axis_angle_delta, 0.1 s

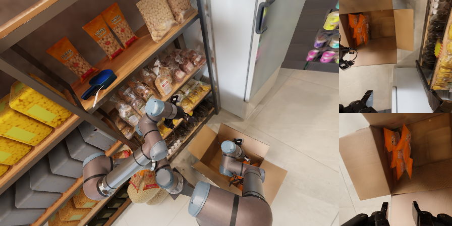R 495 12 671, 32 -21 -92, 16 97 -17, 41. L 378 326 1103, 48 2 -88, -2 100 1, 88. Camera 158 -98 1805, 18 60 -78, 69 -64 -34

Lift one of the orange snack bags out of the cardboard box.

right position: 1.5 3.4 -11.2; rotation: -0.41 0.79 -0.46 1.3; gripper: 3.8
